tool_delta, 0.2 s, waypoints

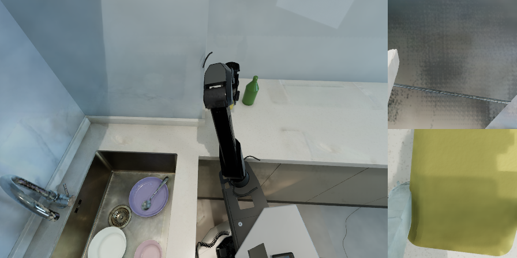R 168 673 679, 4 91 40, 98 4 -19, 77. L 99 618 -379, -93 35 -13, -12 3 99, 101. Camera 964, 0 80 60, 100 0 0

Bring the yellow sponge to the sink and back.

R524501521500498500461
